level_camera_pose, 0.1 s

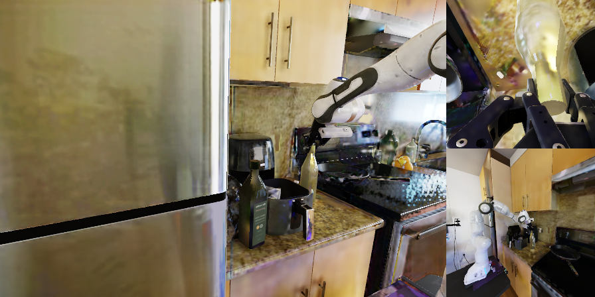R 417 232 1040, -8 90 42, -98 0 -19, 32. Camera 507, 0 22 98, 100 -1 0
R604558510492590542402500481032

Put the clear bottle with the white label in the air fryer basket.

R604557511492590543402500482000
